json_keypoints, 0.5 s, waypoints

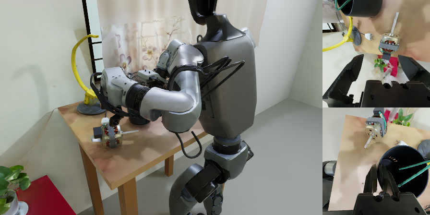R 179 141 104, -2 60 -80, 99 10 5, 5. L 138 303 139, 56 -12 -82, -79 21 -57, 80. Camera -402 533 461, 69 -55 -47, -62 -78 0
{"right": {"points": [181.5, 69.1, 199.8, 166.5, 139.7, 103.1, 191.8, 142.3, 104.5]}, "left": {"points": [71.2, 318.0, 236.9, 98.7, 314.0, 109.9, 178.1, 292.4, 167.4]}}

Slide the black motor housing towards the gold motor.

{"right": {"points": [175.6, 68.0, 199.8, 147.9, 138.0, 103.5, 193.8, 143.2, 105.2]}, "left": {"points": [72.1, 318.0, 237.6, 98.4, 314.4, 109.9, 179.1, 291.7, 167.8]}}
